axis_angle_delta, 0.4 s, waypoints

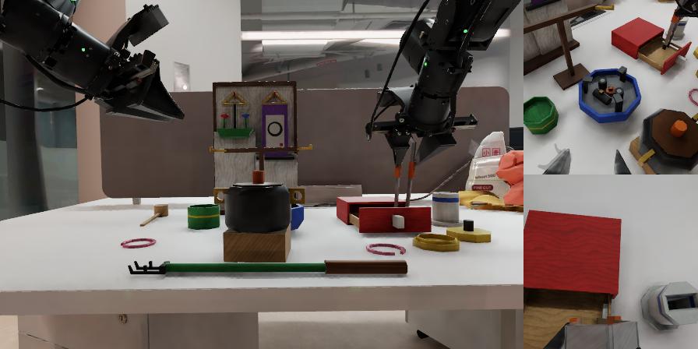R 545 -251 121, 71 0 -70, 4 -100 4, 31. L 407 123 189, 66 -63 -42, -69 -72 0, 28. Camera -32 -14 118, 100 3 -3, 3 -100 -2

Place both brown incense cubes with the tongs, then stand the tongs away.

right position: 0.0 -0.1 1.8; rotation: -0.38 -0.90 -0.22 0.2; gripper: 2.7
left position: 0.0 0.0 0.0; gripper: 2.8
